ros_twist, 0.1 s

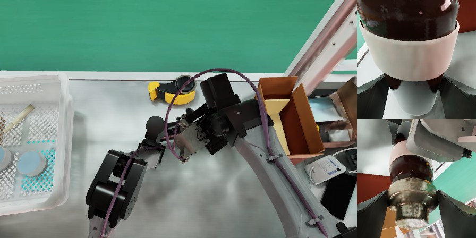R 427 -130 182, 34 11 -93, 77 53 35, 68. L 467 -127 64, 12 -99 7, -94 -14 -32, 65. Camera 149 0 786, 43 -3 -90, -6 -100 0

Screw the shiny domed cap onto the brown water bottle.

right_twist: {linear: {x: -0.002, y: -0.007, z: -0.087}, angular: {x: -0.09, y: 0.24, z: -0.02}}
right_gripper: {position: 0.027}
left_twist: {linear: {x: 0.000, y: 0.000, z: 0.000}, angular: {x: 0.00, y: 0.00, z: 0.00}}
left_gripper: {position: 0.024}
